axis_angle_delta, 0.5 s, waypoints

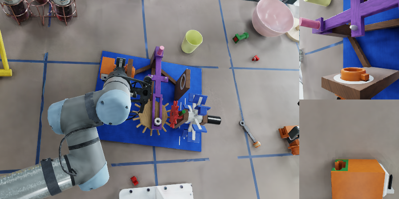R 253 -596 39, -33 0 -95, 2 -100 0, 58. L 512 124 118, 67 -12 -73, -72 12 -68, 39. Camera 152 199 850, 32 -22 -92, -8 -98 20

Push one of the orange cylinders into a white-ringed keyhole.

right position: -0.1 0.0 -0.5; rotation: 0.74 0.06 0.67 0.2; gripper: 5.8
left position: 0.2 0.0 0.2; rotation: 0.16 0.99 0.00 14.6; gripper: 0.0
